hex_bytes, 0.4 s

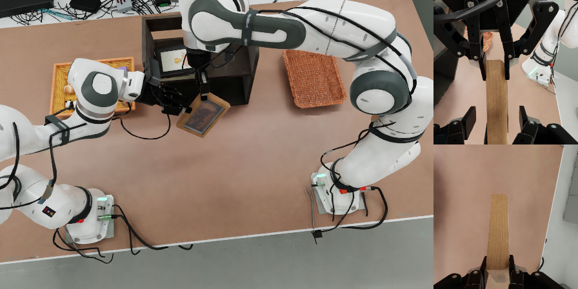R -57 764 421, 2 89 -46, 25 -45 -86, 29. L -108 784 393, 84 54 -3, 24 -43 -87, 60. Camera 1113, -1 95 31, 100 1 0

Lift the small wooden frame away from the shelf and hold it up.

8037FC7FE800800800FEC7FF7FF8A380080080053F
